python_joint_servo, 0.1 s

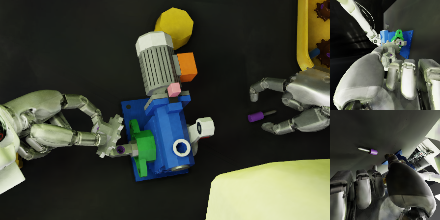R joints 56 -62 11 85 -101 0 21, 410 -202 47, -15 48 -86, -95 -30 0, 45, tips -52 -70 200, -47 -123 200, -22 -77 100, -1 -79 92, 17 -86 81. L joints 46 -73 22 112 -40 13 -16, 337 117 139, -28 -90 -34, 68 6 -73, 26, tips -45 81 195, -44 117 197, -21 76 100, 0 78 94, 19 84 83. Camera 140 211 900, 29 -24 -93, -3 -97 24
right.servo_j([0.976, -1.089, 0.187, 1.491, -1.762, -0.002, 0.371])
right.gripper.move(0.045)
right.move_thumb(-0.052, -0.070, 0.200)
right.move_index(-0.047, -0.123, 0.200)
right.move_middle(-0.022, -0.077, 0.100)
right.move_ring(-0.001, -0.079, 0.092)
right.move_little(0.017, -0.086, 0.081)
left.servo_j([0.799, -1.274, 0.386, 1.955, -0.693, 0.222, -0.281])
left.gripper.move(0.026)
left.move_thumb(-0.045, 0.081, 0.195)
left.move_index(-0.044, 0.117, 0.197)
left.move_middle(-0.021, 0.076, 0.100)
left.move_ring(0.000, 0.078, 0.094)
left.move_little(0.019, 0.084, 0.083)

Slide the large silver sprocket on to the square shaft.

right.servo_j([0.981, -1.091, 0.185, 1.491, -1.758, -0.005, 0.370])
right.gripper.move(0.048)
right.move_thumb(-0.051, -0.070, 0.200)
right.move_index(-0.046, -0.122, 0.200)
left.servo_j([0.730, -1.295, 0.365, 1.946, -0.477, 0.134, -0.311])
left.gripper.move(0.000)
left.move_index(-0.044, 0.116, 0.197)
left.move_middle(-0.020, 0.076, 0.100)
